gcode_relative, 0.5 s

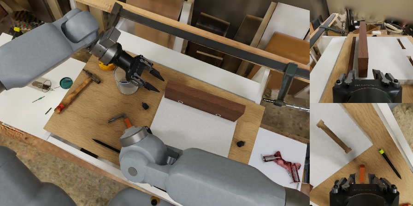R 306 159 432, 28 33 -90, -79 62 -2, 31. L 481 145 477, 6 -81 -58, -100 -8 1, 43. Camera 167 18 1161, 34 15 -93, 42 -91 0

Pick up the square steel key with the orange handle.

T1 G91 G1 X5.9 Y8.6 Z-19.1 A-0.3 B-0.4 C0.1 S29.1
T2 G91 G1 X0.0 Y0.0 Z0.0 A0.0 B0.0 C0.0 S44.5
